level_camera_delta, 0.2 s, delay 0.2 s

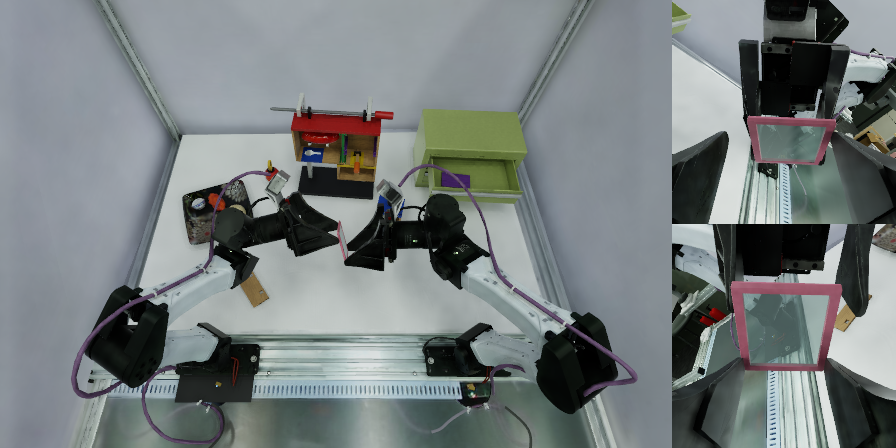R 23 681 342, -100 6 2, 5 61 79, 68. L -16 653 376, 97 -21 13, -4 -66 -75, 87. Camera 951, -1 86 51, 100 1 0

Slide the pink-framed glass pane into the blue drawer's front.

R500500500500500500459 L508489500504501499501
